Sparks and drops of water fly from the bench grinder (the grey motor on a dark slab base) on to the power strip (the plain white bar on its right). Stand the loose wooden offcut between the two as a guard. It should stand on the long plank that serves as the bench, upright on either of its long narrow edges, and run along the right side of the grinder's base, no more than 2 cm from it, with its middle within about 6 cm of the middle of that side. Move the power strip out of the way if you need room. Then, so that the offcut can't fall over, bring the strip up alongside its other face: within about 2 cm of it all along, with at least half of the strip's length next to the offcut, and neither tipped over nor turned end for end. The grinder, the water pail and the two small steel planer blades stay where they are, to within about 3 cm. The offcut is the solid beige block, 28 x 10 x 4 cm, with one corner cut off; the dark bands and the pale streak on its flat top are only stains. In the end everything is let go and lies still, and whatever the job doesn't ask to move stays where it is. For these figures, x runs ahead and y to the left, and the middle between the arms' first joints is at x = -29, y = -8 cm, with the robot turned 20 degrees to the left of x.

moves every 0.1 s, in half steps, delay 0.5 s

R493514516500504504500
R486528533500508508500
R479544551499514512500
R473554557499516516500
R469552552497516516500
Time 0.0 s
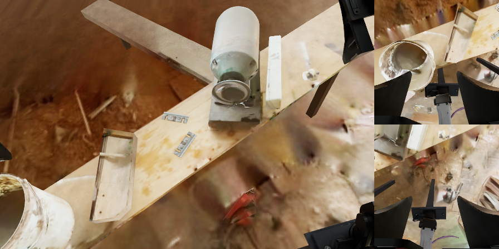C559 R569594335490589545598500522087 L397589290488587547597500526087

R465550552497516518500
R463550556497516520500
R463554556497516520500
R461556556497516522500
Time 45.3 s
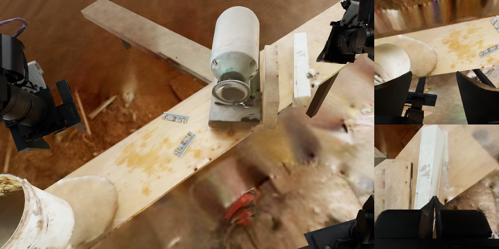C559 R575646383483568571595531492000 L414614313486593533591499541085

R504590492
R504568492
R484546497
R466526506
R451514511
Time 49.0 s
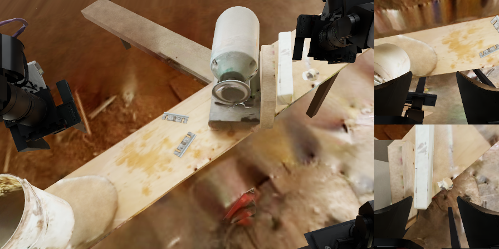C559 R563632371501576565599510486087 L414614313486593533591499541085

R499448512516506499500
R499446512516504499500
R499448512514504499500
R499446512516504501500
R501446512516504501500
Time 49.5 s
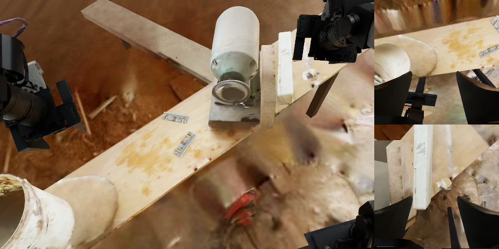C559 R564632371502576565599509486087 L414614313486593533591499541085

R499446512516504501500
R499446512516504501500
R499448512516504501500
R499446512516504501500
R499446512516504499500
R499446512516504499500
R499446512516504501500
R499446512516504501500
R499446512516504501500
R499446512516504501500
R499446512516504501500
R499452512514504499500
R500468508510504499500
R502488504
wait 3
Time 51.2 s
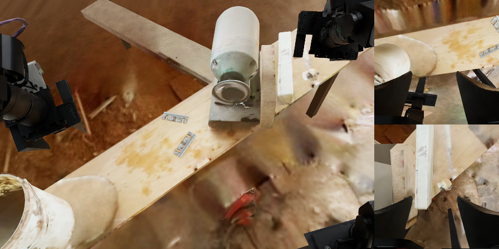C559 R564628371502574568598510486087 L414614313486593533591499541085

hold
hold
hold
hold
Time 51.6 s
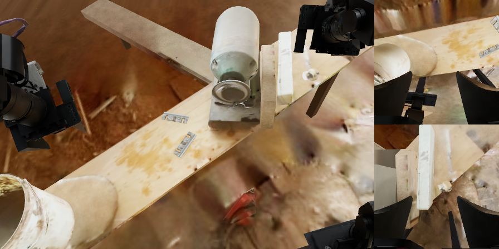C559 R564626372503572569598510485087 L414614313486593533591499541085

hold
hold
hold
hold
hold
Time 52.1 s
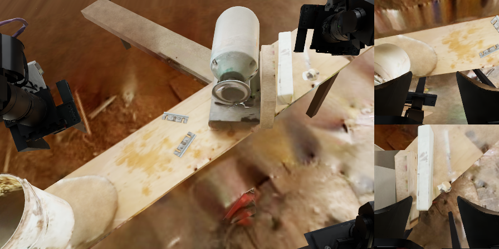C559 R564625372504572570598510484087 L414614313486593533591499541085

done
